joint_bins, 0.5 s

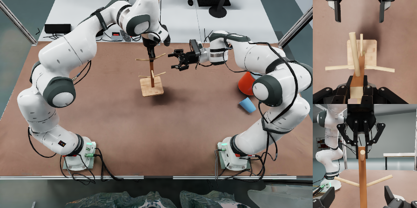R joints 27 13 -7 -121 96 97 -131, 461 -72 378, -19 98 -4, 98 19 -2, 89. L joints -31 21 -22 -72 6 91 27, 441 40 427, -2 -3 -100, -98 -20 2, 23. Camera -188 19 1151, 42 -1 -91, 0 -100 1

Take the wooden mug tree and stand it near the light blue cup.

140 139 141 142 142 146 129 255 128 129 128 129 128 128 128 0
